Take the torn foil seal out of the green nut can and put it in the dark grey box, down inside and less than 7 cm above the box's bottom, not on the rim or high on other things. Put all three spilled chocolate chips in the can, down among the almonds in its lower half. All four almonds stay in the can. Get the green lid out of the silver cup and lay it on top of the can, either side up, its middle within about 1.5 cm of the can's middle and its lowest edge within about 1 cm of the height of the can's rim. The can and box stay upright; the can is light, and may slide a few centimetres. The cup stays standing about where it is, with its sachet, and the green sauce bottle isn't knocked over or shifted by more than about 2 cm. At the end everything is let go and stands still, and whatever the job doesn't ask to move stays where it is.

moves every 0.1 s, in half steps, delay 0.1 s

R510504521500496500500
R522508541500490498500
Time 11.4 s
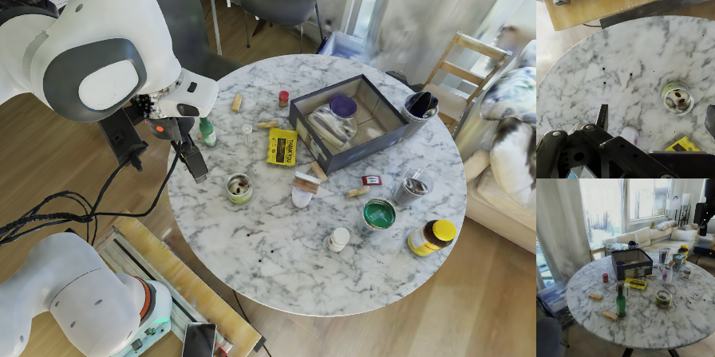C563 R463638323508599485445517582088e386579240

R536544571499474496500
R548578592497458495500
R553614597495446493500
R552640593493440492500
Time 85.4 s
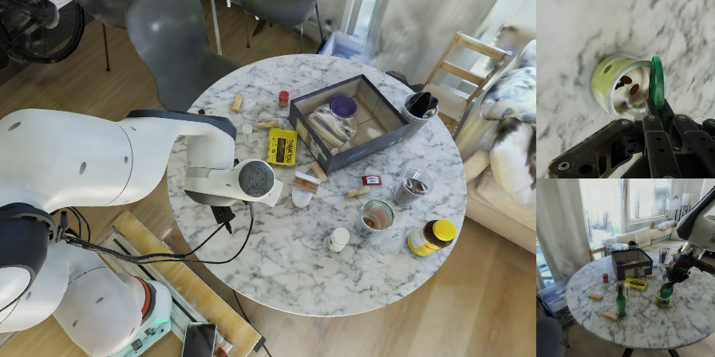C563 R479707350482589542464454582017e424569274

R507522506500500500505
R507530504500498500513
R507536504500498500513
R509540504500500500525
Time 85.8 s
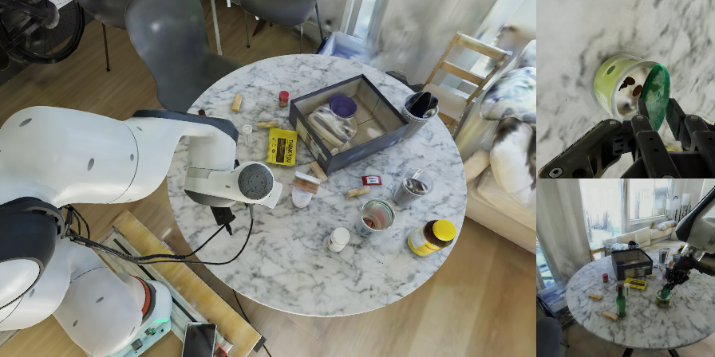C563 R479710350482589542464454581034e426569276

R511540504500500500516
R511538506500500500527
R512534509500498500520
R512526511500498500521
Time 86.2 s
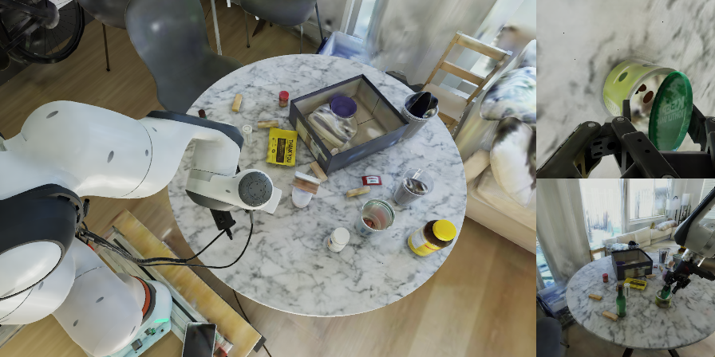C563 R479716348482589542464454581060e429570279

R514520513500500500512
R514512513500500500515
R512506513500500500509
R510502512502500500506
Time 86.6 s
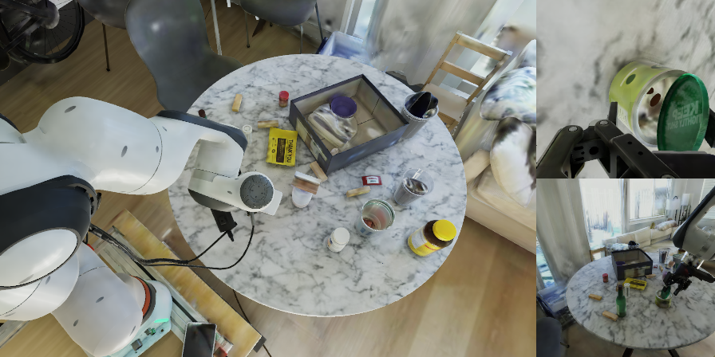C563 R479718348482589541464455582078e431571282

R510500512
R510500512
R508500512
R508500512
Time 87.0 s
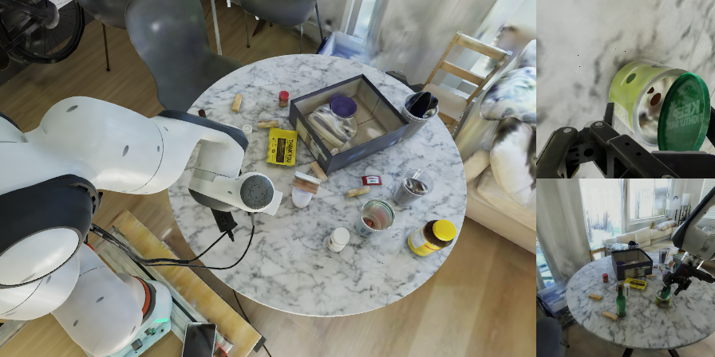C563 R480718349482589542464454581078e431571282

R508500512
R508500512
R508500512
R506500511500500500470
R504502509500500502470
R501502504500500502473
R500502502500500502483
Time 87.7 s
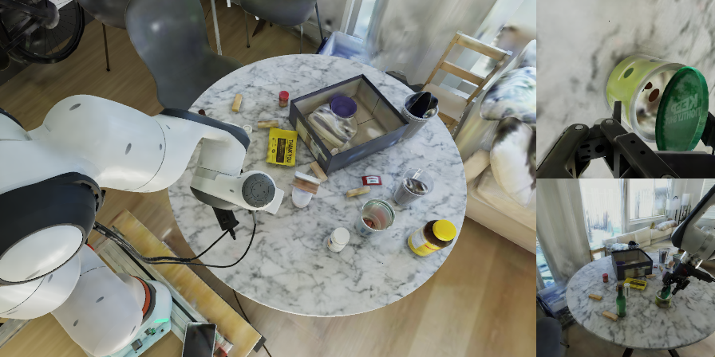C563 R481718350482589542464454581057e432571283

R498500502500500502492
hold
hold
hold
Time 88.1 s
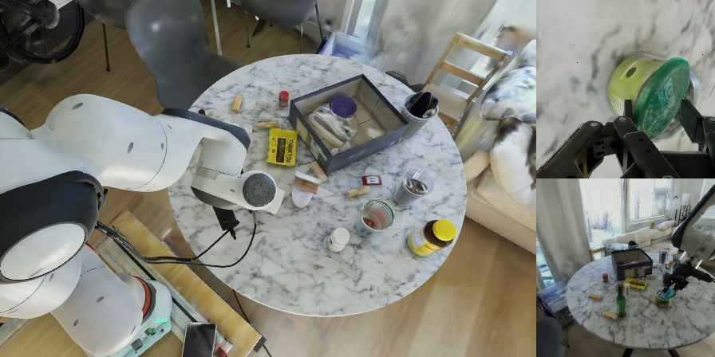C563 R481719350482589542464454581048e432571283

hold
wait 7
R502486490500500500517
R509472479500500500517
R512438472500500500520
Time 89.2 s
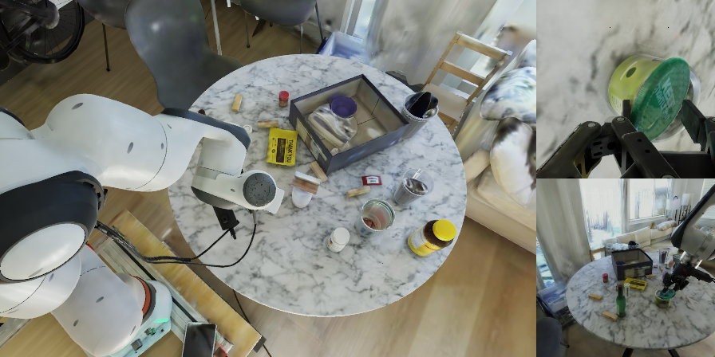C563 R481718350482589541463455581060e431571281

R513406470502500500512
R509384469504502501511
R502374470504502499506
R494396470502504498507
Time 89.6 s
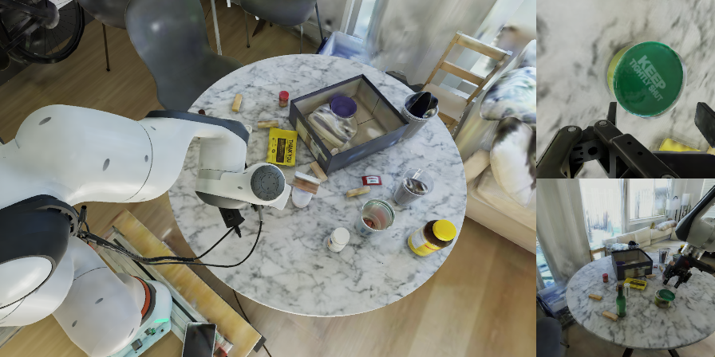C563 R484706348481589541463455581078e426569274

R488422471
R485456474
R484480478
R488494481
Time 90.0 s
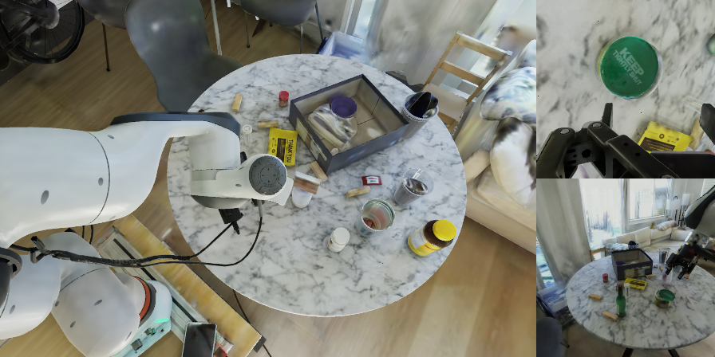C563 R484696347482589542464454581081e419568266

R490498481
R491498484
R493496484
R493496486
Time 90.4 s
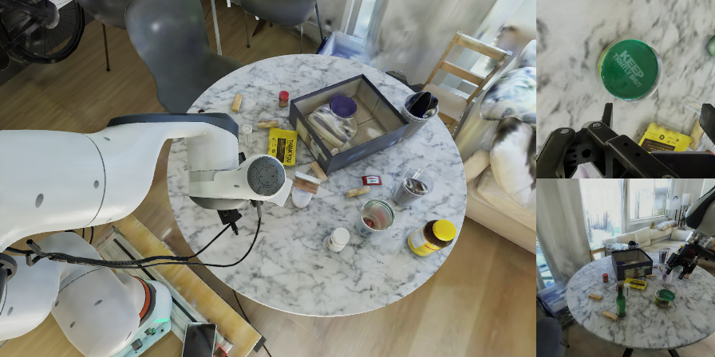C563 R484696346482589542464454581081e418568265

R493496486
R493496486
R493496486
R493496486
R495496487
R494494491
R495496495
R496498499
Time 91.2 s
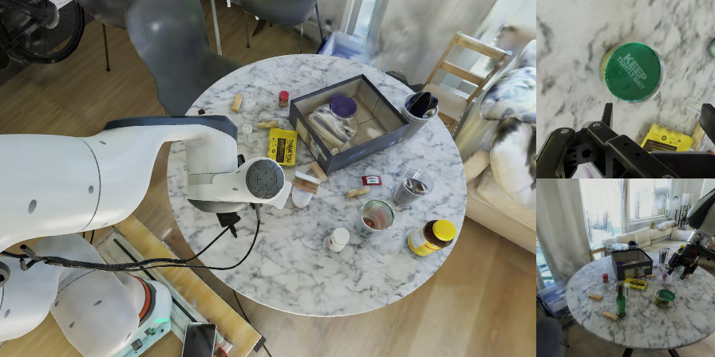C563 R483696344482589542464454582081e417568264

hold
hold
hold
R497492497497490495500
R495484493495480493500
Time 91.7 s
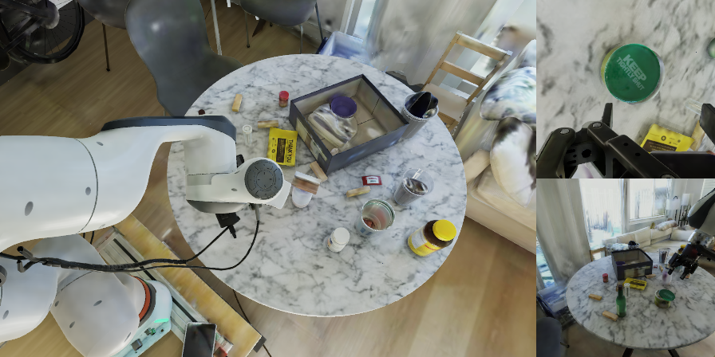C563 R483696344482590540462456581081e416568264

R487496483489456483500
R483510476485438476500
R481530473480422469460
R480544471478412467460
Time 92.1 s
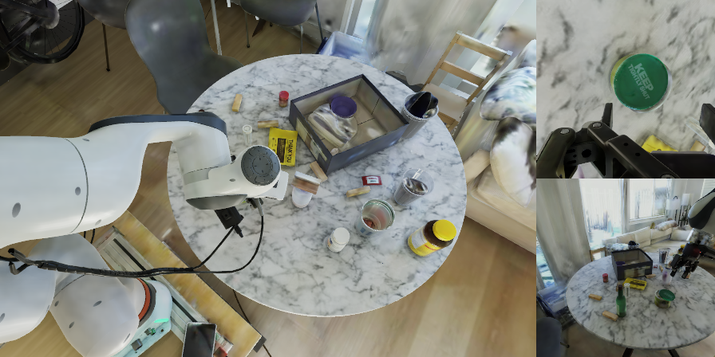C563 R481696340482594529440467572078e414568263

R480554471478408467460
R485558474479406465460
R494560482481410465460
R496562491482414468460
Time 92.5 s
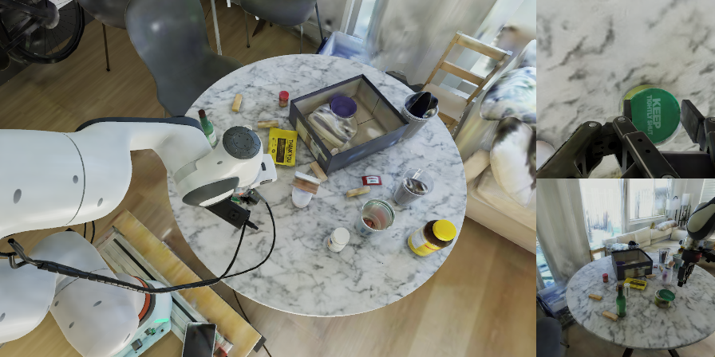C563 R477704334491599507408490537036e414568266

R500560500487432475460
R503556507492446482469
R506562511498466489478
R508568512501478494487
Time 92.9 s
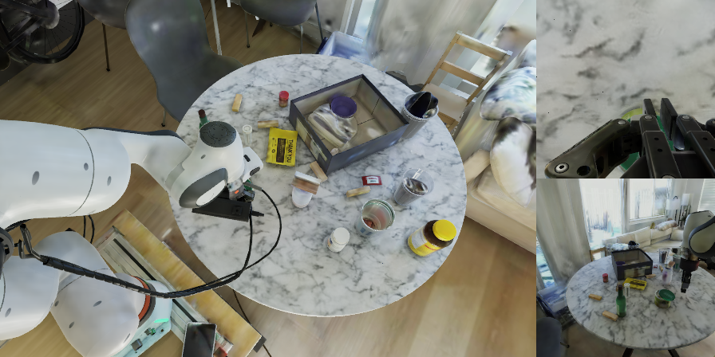C563 R476711333500600499401500515002e417568270

R510566512502486498500
R510564512502490500500
R511546515504492501500
R511530515504492499500
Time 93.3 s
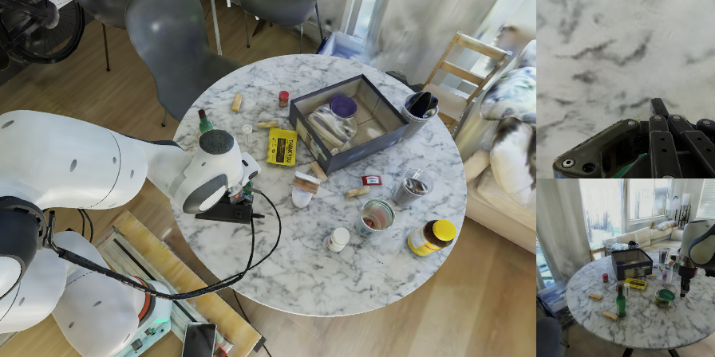C563 R475718332500600498401500513000e421569274

R513518517504492499500
R513510517505492497500
R513508517505492497500
R513506517504494499500
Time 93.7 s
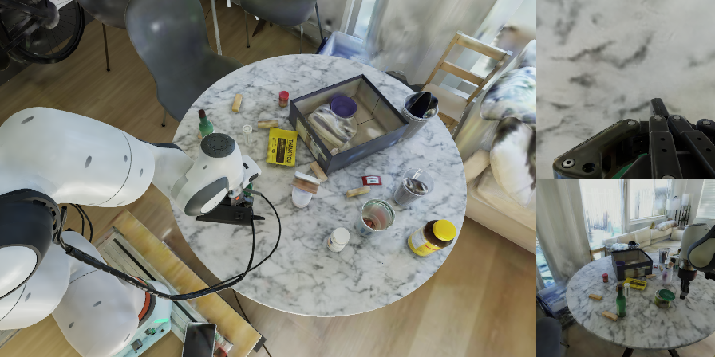C563 R475719332500600498401500512000e423569276

R511508515504494499500
R511508515504494499500
R511508515504494499500
R511508517504494499500
R511508517504494499500
R509508514504494499500
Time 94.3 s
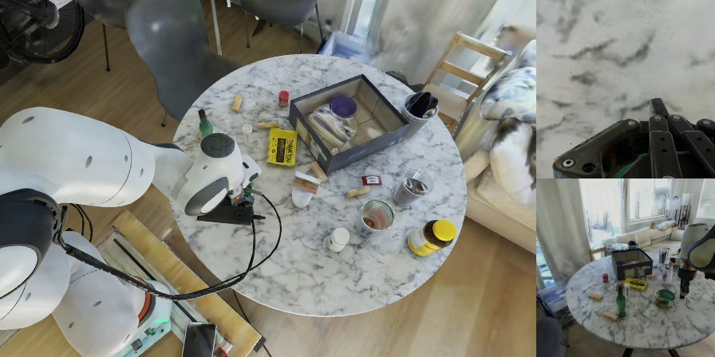C563 R476719333500600499401500512000e423569276

R508506512
R508506512
R508504512
R508504512
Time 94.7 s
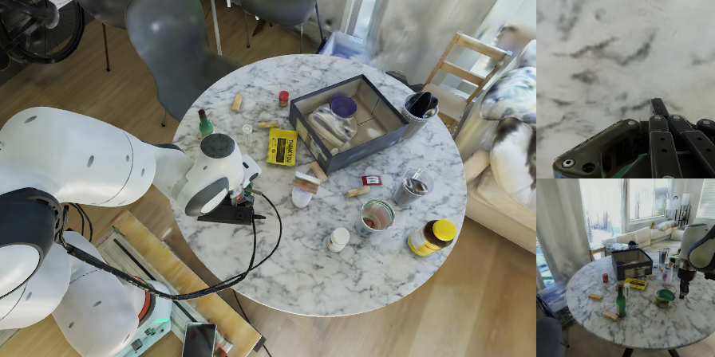C563 R476720333500600499401500511000e424569276

R508506512
R508506512
R508506512
R508506512
R508504512
R506504509
R505504507
R503502507
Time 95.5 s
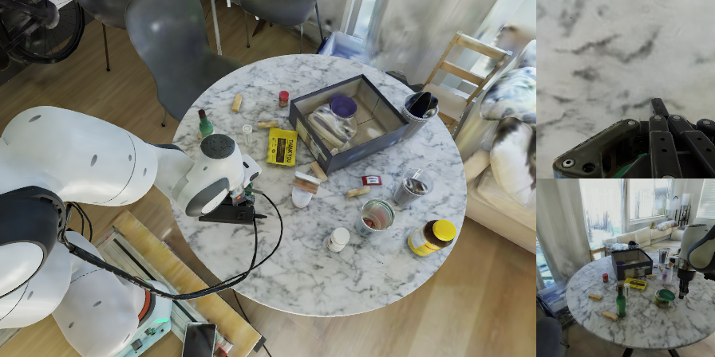C563 R476720334501600500400501509000e424569277

R503502507
R503500513
R504500519
R503500523
R502502527
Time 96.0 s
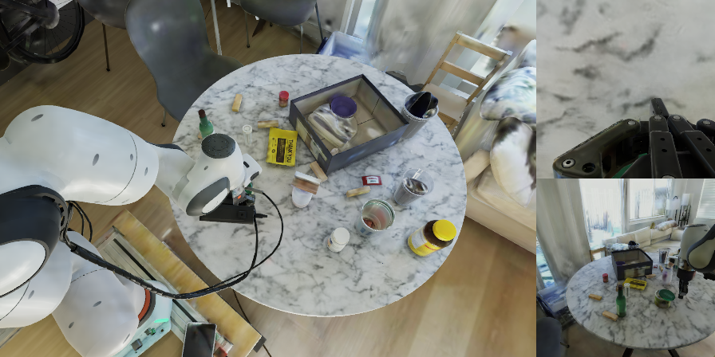C563 R477720335501600500400501509000e425569278

R502502527
R502502529
R500502529
R500502529
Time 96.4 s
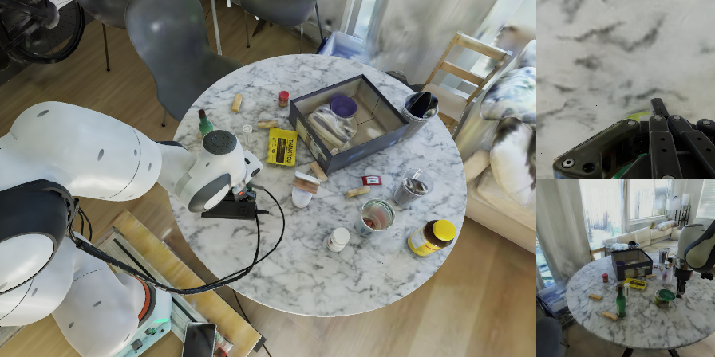C563 R478720337501600501400501508000e426570279

R498502528
R498502528
R497502524
R496502520498506502500
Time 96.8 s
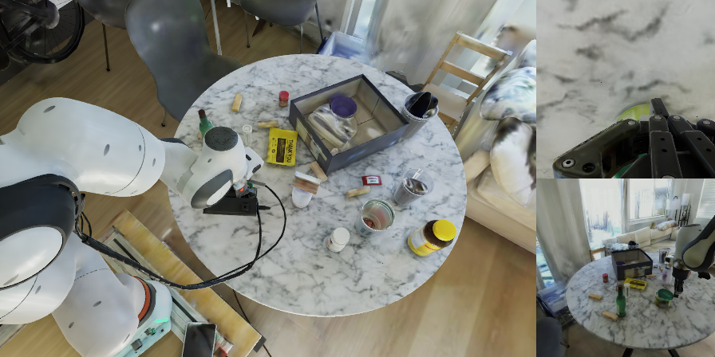C563 R478720340501600501400501507000e427570280

R495502513498506502500
R494500511
R494500509
R494498509
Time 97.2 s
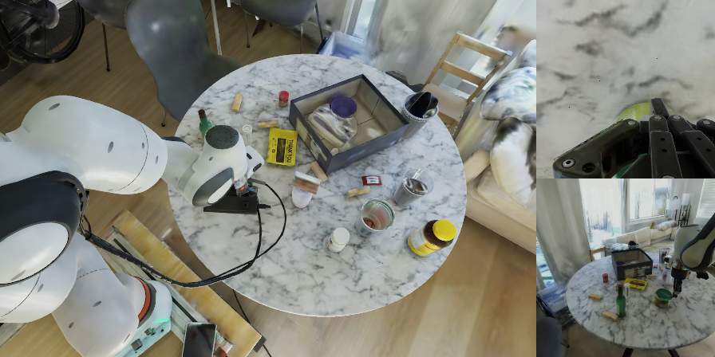C563 R478720341501600501400501508000e428570281

R494498507
R494498507
R492498507
R492498507
R492498507
R492498507
R492498507
R494500507
R495500503
hold
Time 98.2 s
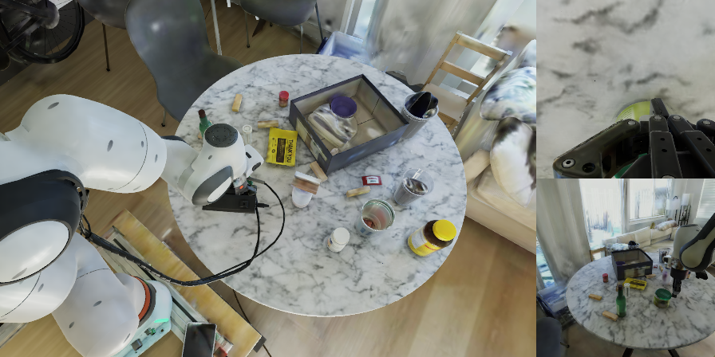C563 R478720342501600501400501510000e428570281

hold
R499492485
R497482475
R498446481
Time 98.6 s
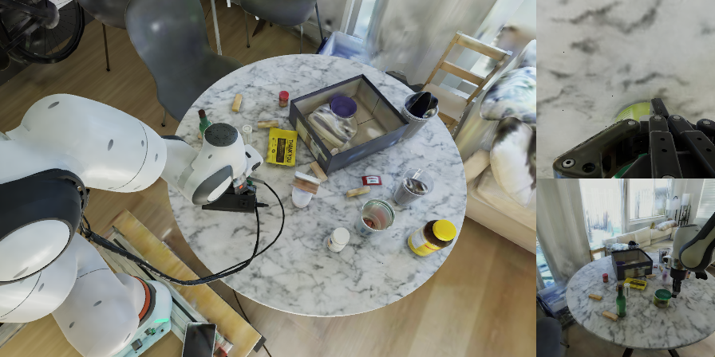C563 R477721341500600500400500510000e426570280

R501410488
R507394526502500498535
R507394561504500499535
R505412589504500501540
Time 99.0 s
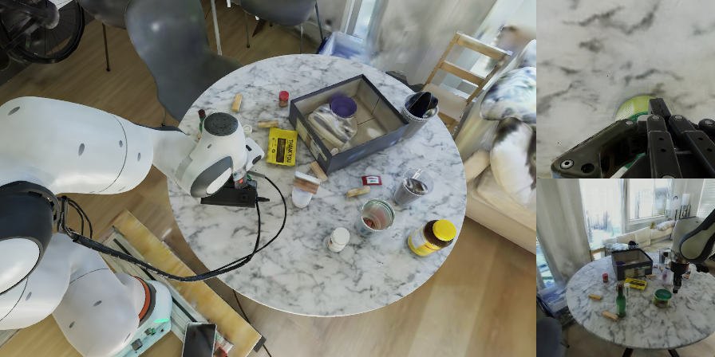C563 R479709344502600499400502509012e422569276

R502432607502500502540
R498456594501500504540
R500474576501502504540
R501492545499502506540
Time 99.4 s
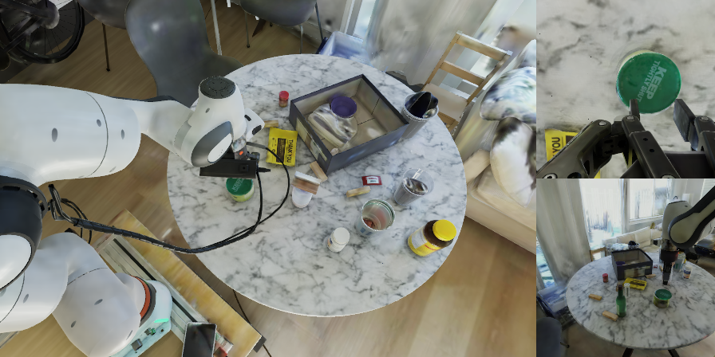C563 R479699358503600501400503509047e421569276

R501500523499502506533
R500504510499502504525
R499502504499502504516
R498502502500500502507
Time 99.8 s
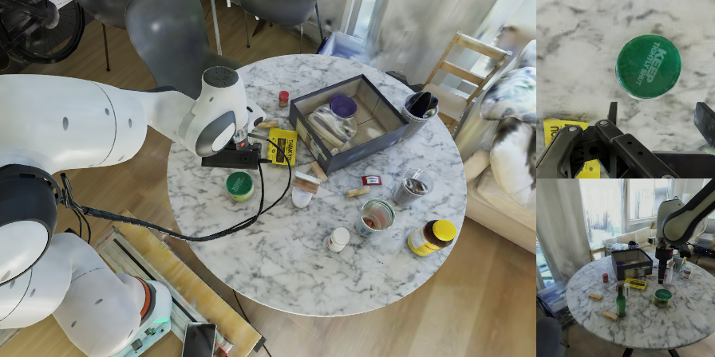C563 R480699360502600500400502509081e423569278

hold
hold
hold
hold
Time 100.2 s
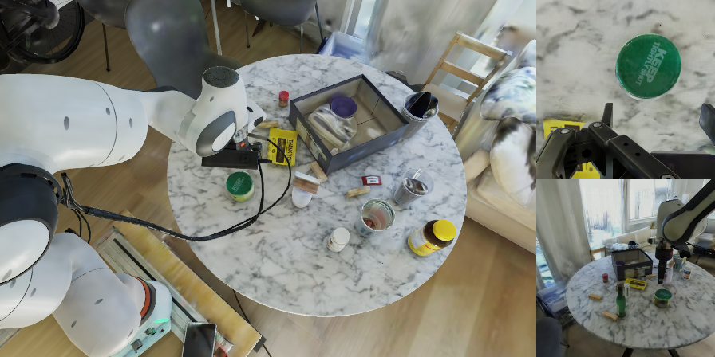C563 R480699360502600500400502509080e423569279

hold
hold
hold
hold
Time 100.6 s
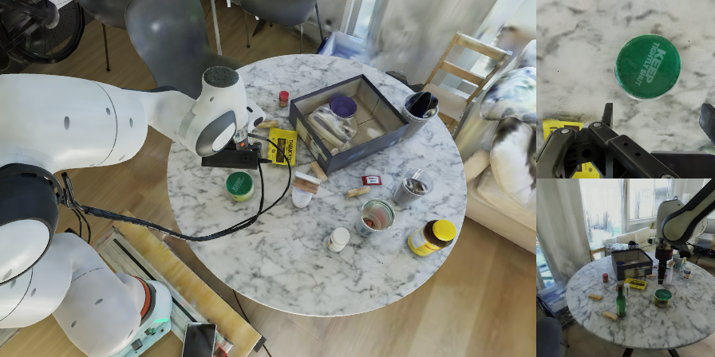C563 R480699360501600500400501509080e423569279

hold
hold
hold
hold
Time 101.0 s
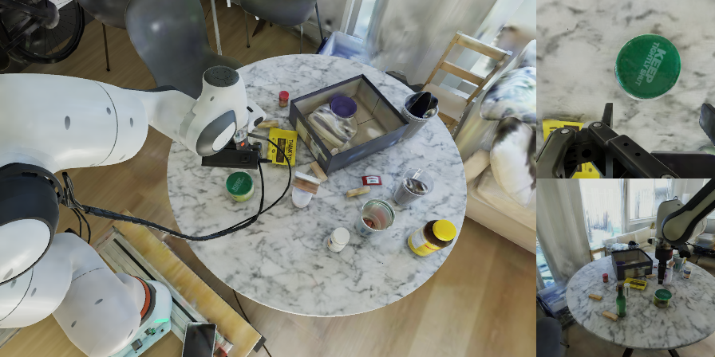C563 R480699360501600500400501509080e423569279

done
